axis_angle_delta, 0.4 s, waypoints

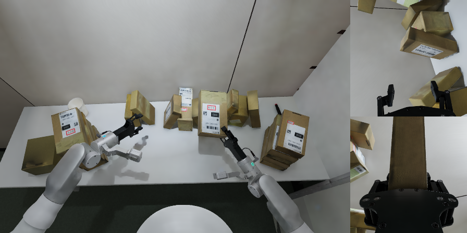R 471 -162 263, 79 56 25, -18 -17 97, 48. L 516 199 263, 71 -59 -37, -35 16 -92, 66. Camera 105 -3 1030, 50 5 -87, 2 -100 -4

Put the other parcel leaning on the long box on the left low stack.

right position: -1.1 -5.3 0.8; rotation: -0.47 0.54 -0.70 5.2; gripper: 0.3
left position: -0.1 0.0 0.0; rotation: -0.71 0.59 0.37 49.3; gripper: 6.5
